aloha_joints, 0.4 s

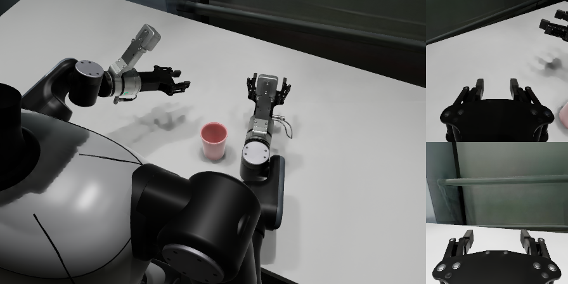R joints -3 9 -14 -92 10 -4 -4, 552 -156 132, 98 18 0, 18 -98 -3, 67. L joints 2 18 19 -116 -8 44 -11, 473 55 129, 75 -48 -45, -55 -84 -3, 38. Camera -174 -307 869, 54 23 -81, 38 -92 0
[0.036, 0.306, 0.335, -2.027, -0.146, 0.776, -0.200, 0.56, -0.056, 0.155, -0.242, -1.606, 0.177, -0.067, -0.070, 1.00]

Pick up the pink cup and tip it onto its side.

[-0.072, 0.278, 0.447, -2.059, -0.152, 1.025, -0.242, 0.55, -0.056, 0.155, -0.242, -1.606, 0.177, -0.067, -0.070, 1.00]
